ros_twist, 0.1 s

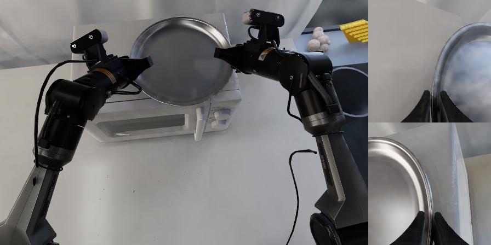R 538 -178 301, 66 31 -69, 1 -92 -40, 8. L 536 67 299, 70 -30 -64, 0 -91 42, 8. Camera 200 -29 785, 34 -3 -94, -10 -100 0

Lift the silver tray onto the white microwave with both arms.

right_twist: {linear: {x: 0.089, y: 0.024, z: -0.042}, angular: {x: 0.00, y: 0.02, z: 0.06}}
right_gripper: {position: 0.000}
left_twist: {linear: {x: 0.065, y: 0.017, z: -0.039}, angular: {x: -0.01, y: 0.00, z: 0.06}}
left_gripper: {position: 0.000}
